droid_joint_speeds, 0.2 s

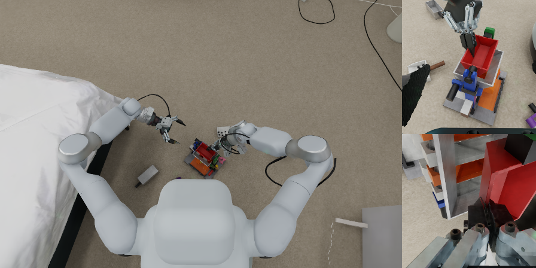R joints 20 51 -93 82 -87 23 23, 426 -46 189, -5 62 -78, -69 54 48, 3. L joints -19 -48 80 -64 -60 -24 69, 460 81 328, -26 -83 -49, -95 30 0, 101. Camera 43 -14 1495, 34 0 -94, 1 -100 0

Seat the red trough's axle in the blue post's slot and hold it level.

[0.01, -0.01, 0.00, 0.02, -0.01, 0.01, -0.01, 1.00, 0.00, 0.00, 0.00, 0.00, 0.00, 0.00, 0.00, 0.00]
